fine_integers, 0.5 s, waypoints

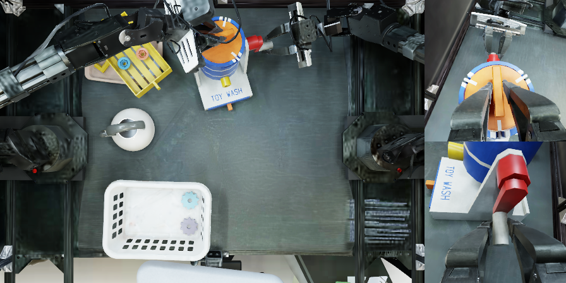R 267 -130 106, -10 86 -50, 95 24 22, 17. L 242 -6 252, 19 -79 -58, -96 -28 7, 12. Camera 8 16 870, 1 -1 -100, 0 -100 1
26702,-13047,10640,-12786,-18687,-9845,1669,24167,-608,25150,19177,-13830,9199,1178

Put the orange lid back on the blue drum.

26687,-13049,10639,-12780,-18688,-9836,0,24095,-713,24248,19256,-13842,9055,0
